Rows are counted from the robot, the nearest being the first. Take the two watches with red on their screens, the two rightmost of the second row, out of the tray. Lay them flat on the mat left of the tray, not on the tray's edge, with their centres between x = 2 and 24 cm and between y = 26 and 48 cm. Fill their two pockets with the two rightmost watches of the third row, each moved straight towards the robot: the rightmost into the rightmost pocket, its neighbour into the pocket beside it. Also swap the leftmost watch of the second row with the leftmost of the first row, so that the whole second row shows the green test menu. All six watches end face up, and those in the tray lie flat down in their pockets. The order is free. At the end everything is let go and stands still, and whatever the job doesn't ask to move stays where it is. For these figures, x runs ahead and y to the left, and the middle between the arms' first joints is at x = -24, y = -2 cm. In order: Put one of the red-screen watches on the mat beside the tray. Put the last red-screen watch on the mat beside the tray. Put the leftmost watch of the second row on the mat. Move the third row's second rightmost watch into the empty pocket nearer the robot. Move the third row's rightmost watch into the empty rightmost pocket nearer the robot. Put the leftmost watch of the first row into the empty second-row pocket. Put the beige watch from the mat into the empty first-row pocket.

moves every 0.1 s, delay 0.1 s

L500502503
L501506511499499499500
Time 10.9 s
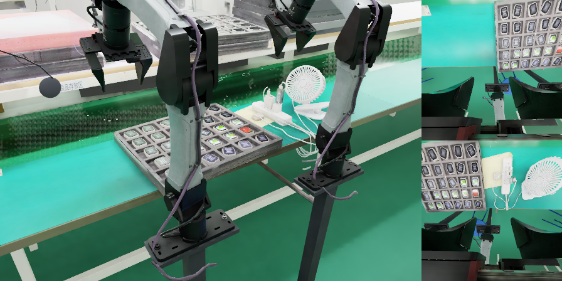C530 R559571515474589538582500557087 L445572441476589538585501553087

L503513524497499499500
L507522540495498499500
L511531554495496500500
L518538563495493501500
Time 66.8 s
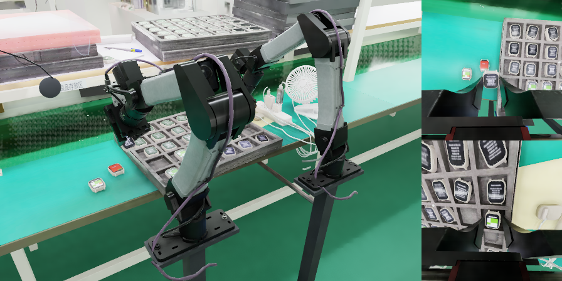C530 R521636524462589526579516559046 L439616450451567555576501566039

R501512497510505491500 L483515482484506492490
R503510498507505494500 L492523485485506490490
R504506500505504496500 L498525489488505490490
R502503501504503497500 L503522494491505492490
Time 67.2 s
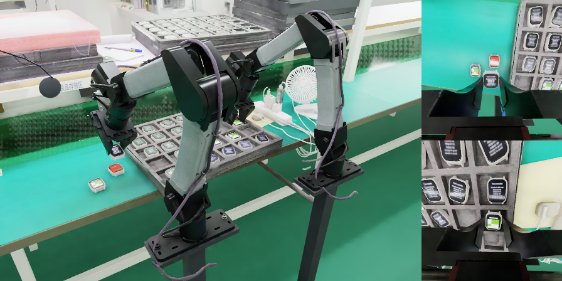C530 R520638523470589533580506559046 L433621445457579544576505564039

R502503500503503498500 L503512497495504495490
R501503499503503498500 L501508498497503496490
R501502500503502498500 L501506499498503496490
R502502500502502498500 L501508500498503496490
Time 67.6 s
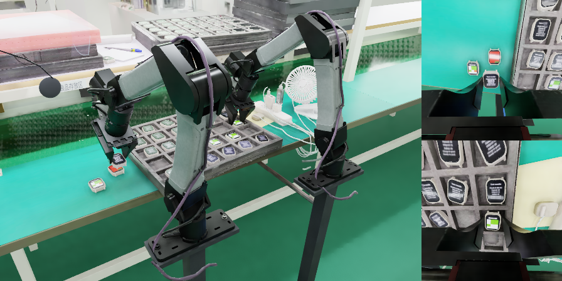C530 R521638524471589534581504559046 L433627444463584539578505563039

R502502499 L501509499497503495490
R502502499 L501508499498502496490
R502502499 L501507499498502496490
R502501499 L501507499498502496490
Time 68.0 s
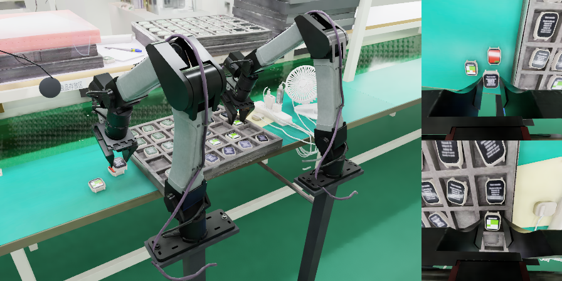C530 R521638524472589535581503558046 L434630443466586537578505562039

R502501499 L501505499499502496490
R502501499500501499481 L500503500499502497490
R502501499500501499481
R501500499500500500488
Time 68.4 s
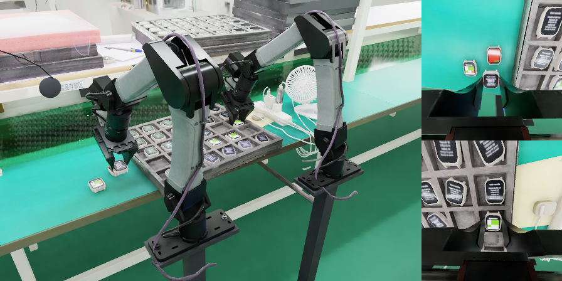C530 R521639524473589536582502557039 L434632443467588535578504562039

R501500499500500500489
R501500499500500500489
hold
hold
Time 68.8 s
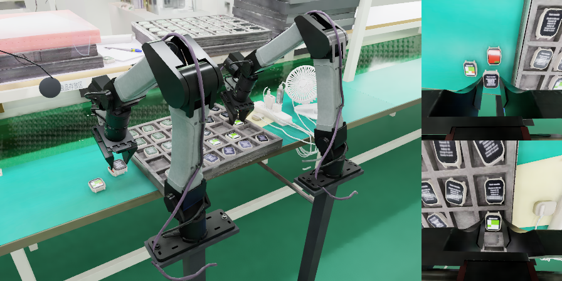C530 R521639524473589536582502557039 L433631444468588536579504561039

L502500499
hold
hold
hold
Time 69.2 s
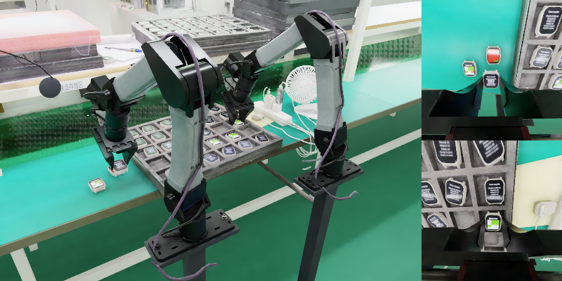C530 R521639524473589536582502557039 L434632443470588536580503560039

hold
R499485501503500503490 L501508499498500498490
R497470503507500506490 L502516498496500496490
R497470503507500506490 L502516497496500496490
R495461504508499508490 L503518496496500495490
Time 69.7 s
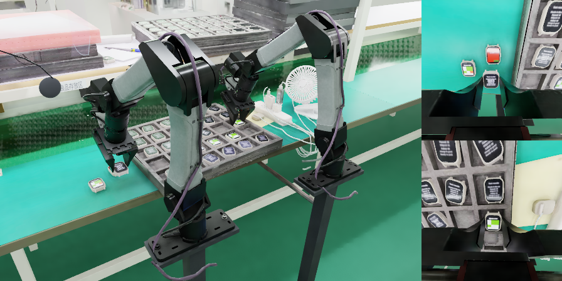C530 R521637524472588538582501557039 L434634443472590534580502560039

R494459504508499509490 L504519496495500495490
R498459498509498509490 L505521496495500495490
R503459492509498509490 L505519496495500495490
R508467484508497507490 L503511498497500497490
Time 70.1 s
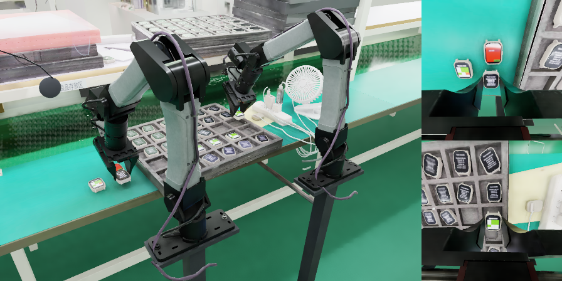C530 R522628524467584544582502557039 L435640442478593529580501560039

R509474481507496506490 L502507499
R510484478505495504490 L501503500500500500514
R511490478504494503490 L501501500500500500513
R508498482501494501490 L501501500500500500511
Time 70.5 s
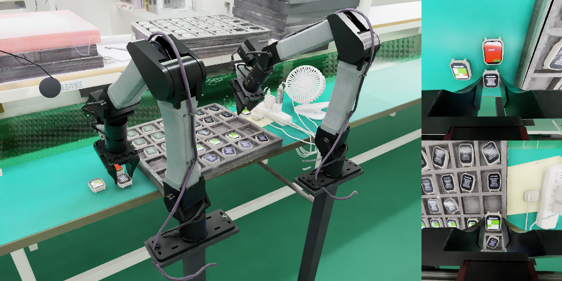C530 R527624516464581546581503558039 L436642441479594527580500560045

R506504486500494499490
R501512491497495498490 L498486503504500504500
R499518493495495496490 L494471506508500508500
R496512497496496498490 L494470506508500509500
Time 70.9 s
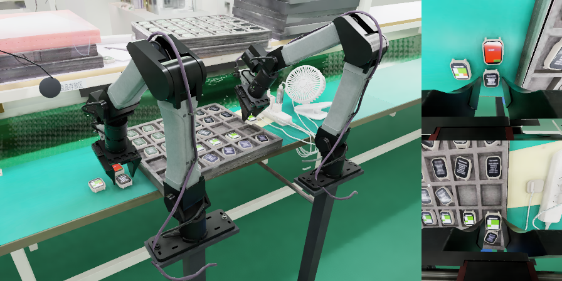C530 R531628512466583544581502559039 L436641441479594527580500560051

R495508498497496499490 L495464506510500510500
R494500499499496501490 L497465505509500510500
R494498499500496501490 L507467504509500508500
R494498499500496501490 L516469503508499505500
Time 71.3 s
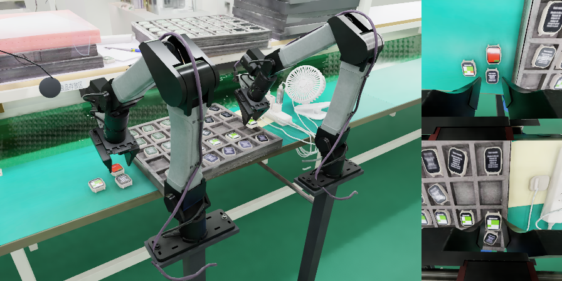C530 R531631511468585541581501559039 L434632443470588536580503561051

R494498499500496501490 L531480500505499499500
R494498500500497501490 L545493497502498494500
R495498500500497502490 L551502494500497490500
R496497501 L554507490499496489500
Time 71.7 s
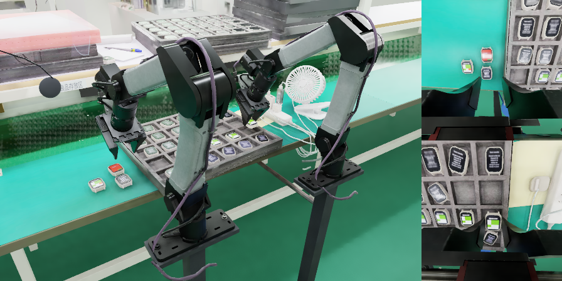C530 R531631511468585541579500561039 L440623446468584543581500559051

R496497501 L553507489498495488500
R497497502 L551506489498495489500
R498497503 L547508489498495490500
R498497503 L542510488498494491500
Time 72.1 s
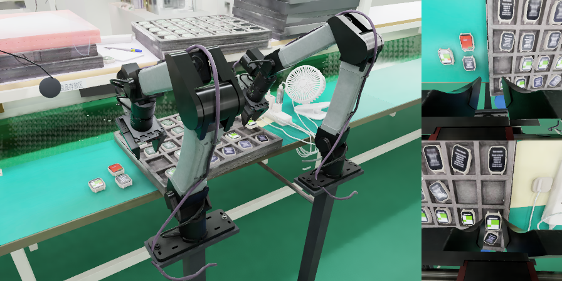C530 R530631511467585540578501562039 L456624446477587544581492558051

R499497503 L536511488498494492500
R499498502 L530509489498494493500
R499498502 L524508490498494495500
R499498501 L517511491498495496500
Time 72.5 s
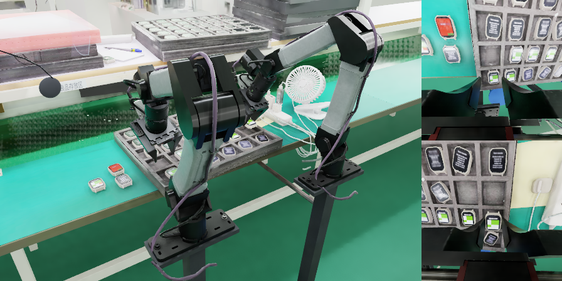C530 R530631511466585540578502562039 L466625445484588544580485558051

R500498501 L511514491498495498500
R500498501 L506515491498496499500
R500498501 L505513493499497500500
L503511497500497501500
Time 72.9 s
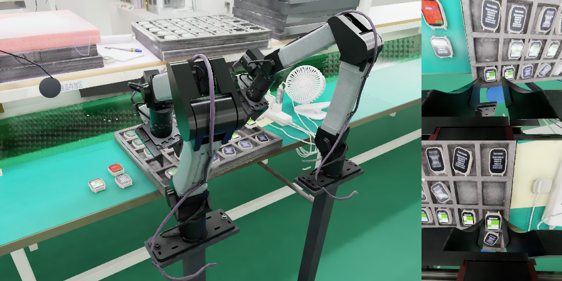C530 R530631511466585540578502562039 L470628443487590542578484560051

L503511499501497501500
L501510501502497502500
L500507501502497502500
L499505502502497503500
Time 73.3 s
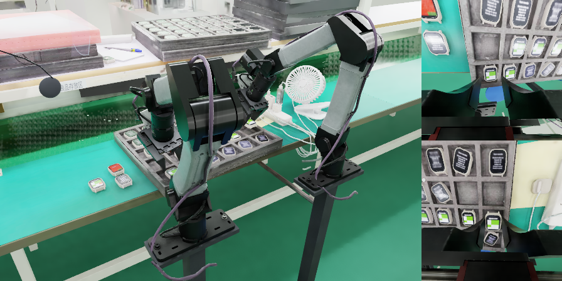C530 R530631511466585540578502562039 L471630442488591540578483561051

L498503502502498503500
L498503501502498503500
L498503500502498502500
L498503500501498502500
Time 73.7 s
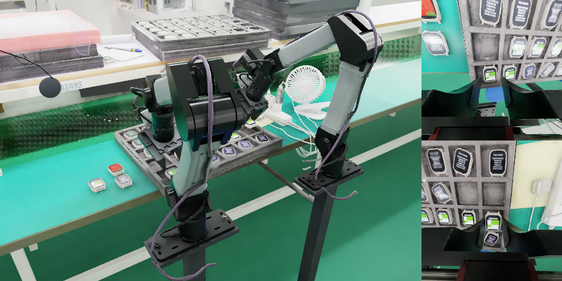C530 R530631511466585540578502562039 L471631443488590541578483561051

L498502501501498502500
L498500502502498502500
hold
hold
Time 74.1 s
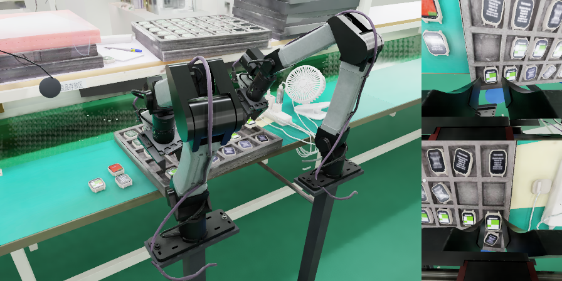C530 R530631511466585540578502562039 L471632443485590541577484562051

hold
hold
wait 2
R500505498498500498490 L499507501501500501500
R500511497497500497490 L498515503503500502500
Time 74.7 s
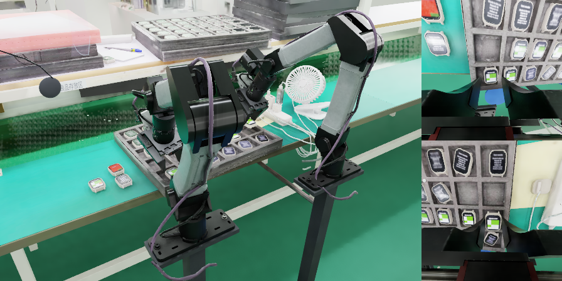C530 R530631511466585540578502562039 L471632443484589542576484562051

R502516496496500496490 L498520503504500503500
R504522494494501494490 L498519504504499503500
R504525494493500494490 L498509505504500502500
R505525494493500494490 L499507504502500501500
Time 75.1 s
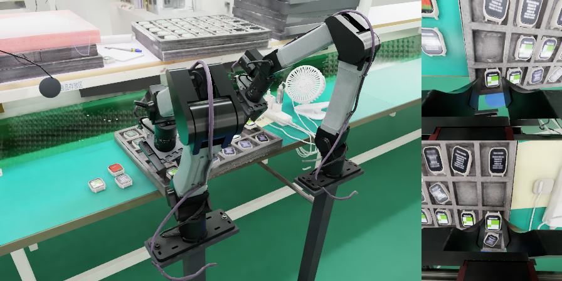C530 R530633511467586539578502562039 L471637442483589543577484562051

R504521494494500494490 L499506503
R504517495495500495490 L499505503
R503513496496500496490 L487504494499500499482
R503510496497500497490 L476503485498500498482
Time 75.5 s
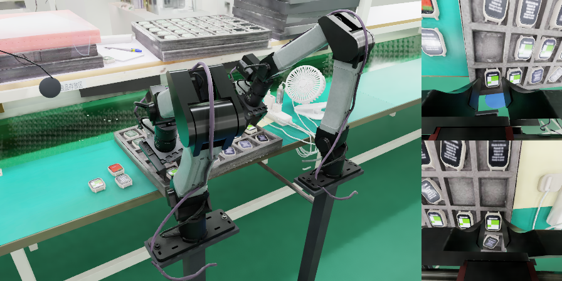C530 R530637511470589536578501562039 L471637442483588544577484562048

R503509496497500497514 L475501483497501499488
R503508496497500497508 L484498485496504499500
R503508496497500497505 L488500487493505502500
R505509497498501497500 L488500487493503504500
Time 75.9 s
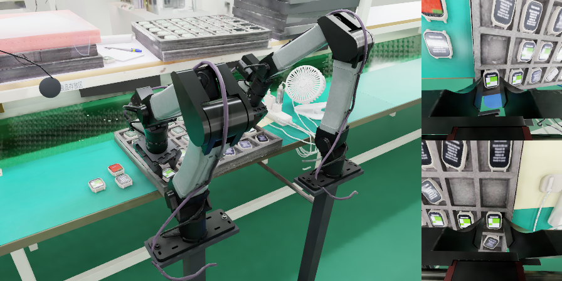C530 R530637510470589535578502562048 L467636441488587548575477562038

R504497498500501499500 L498505494491501509514
R502483500503501502500 L507509501491500513508
R502483500504501502500 L505509500491498513505
R500473502505501504500 L500510498494495510500
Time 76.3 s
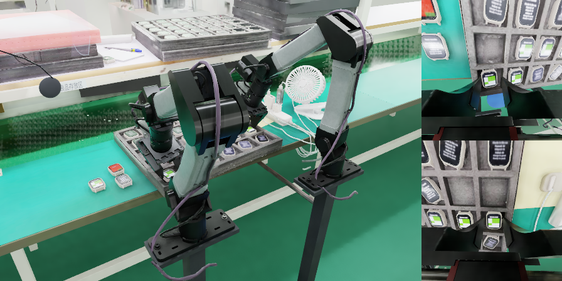C530 R530637510470589534578502562047 L470637442484588545580485558047

R499468503506501505500 L498509498497494506500
R499468503506501504500 L500509499498495505500
R500471502505501503500 L499505500498496504500
R501476500503501502500 L498504500499497502500
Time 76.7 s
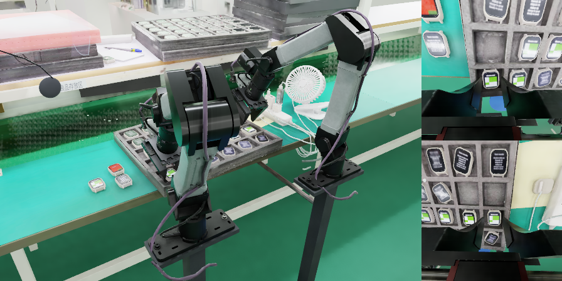C530 R529630511467586538578502562047 L470638442475588541579493561045

R502480499 L499504500
R503482498 L499503500
R503482498 L499503500499499501500
R502482498 L499503500
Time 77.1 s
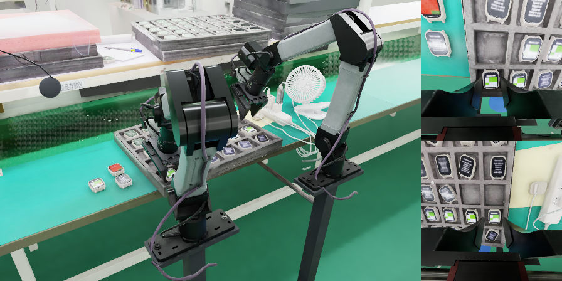C530 R529626511466586539578502562047 L470638442474587541578494562045

R502482499 L499503500
R502485499 L499502499
R502488499 L498501499498500500500
R502490499 L498501499498500500482
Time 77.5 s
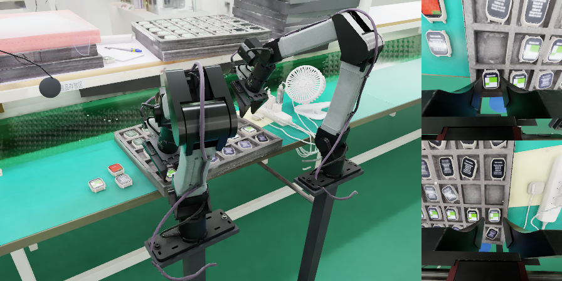C530 R529623511467586539578502562047 L470638442473587541578495563045

R502490499 L498501499498500500482
R501490500503500502500 L499500500499501499488
R501490500503500502500 L501500501499501499489
R501491500 L501500501499501499489
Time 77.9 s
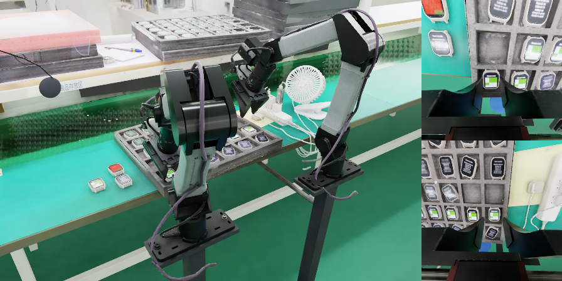C530 R529623511466586539578502562047 L470638441472587540577496563039

R501496500
hold
hold
hold
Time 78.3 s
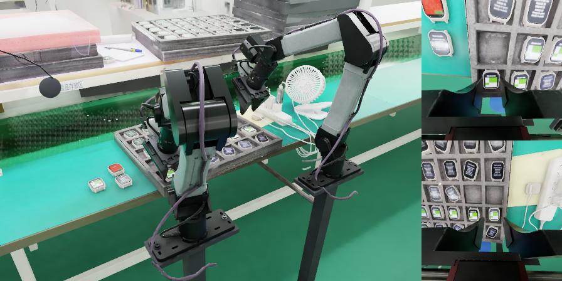C530 R529621511465584541578502562047 L470638441472587540577496563039

L500492503503501500490
L499484506507501501490
L498477508511501503490
L498471510514501504490
L498467509515501504490
L498466508515501504490
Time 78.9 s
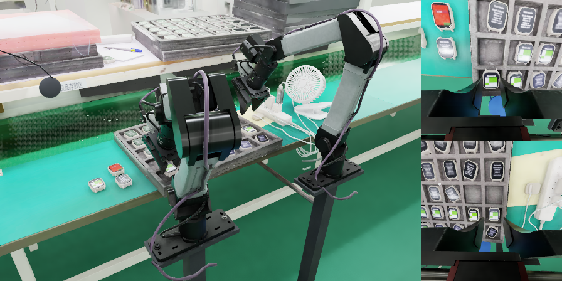C530 R529621511465584541578502562047 L469633443469582548577493563039

L496467510514502504490
L493468513513502504490
L489473519509502504490
L484473526508502504490
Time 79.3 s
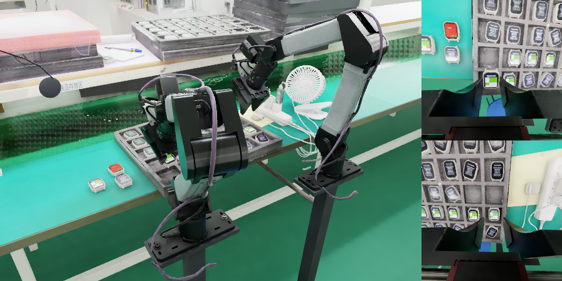C530 R529621511465584541578502562047 L468627445466575557578488562039

L479476532505503504490
L477479536503504504490
L484482528503505503490
L488489523501505502490
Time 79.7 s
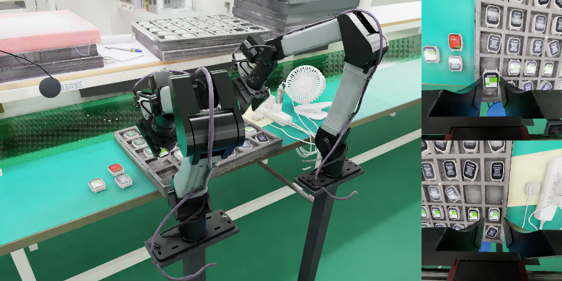C530 R529621511465584541578502562047 L463626451465576555577490563039

L489491520501505501490
L489496520499504500490
L491493516500504501490
L494491513502504501490
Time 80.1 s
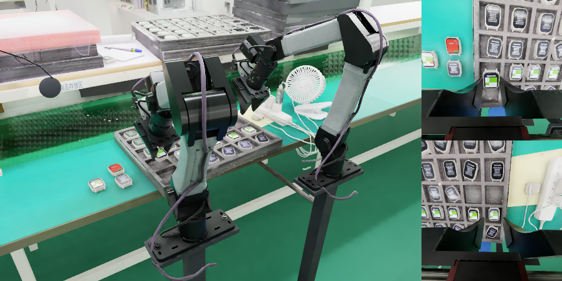C530 R529621511465584541578502562047 L461629454466579551578493562039

L494490512502503501490
L495493511501503500490
L495495510
L495494510501503500490
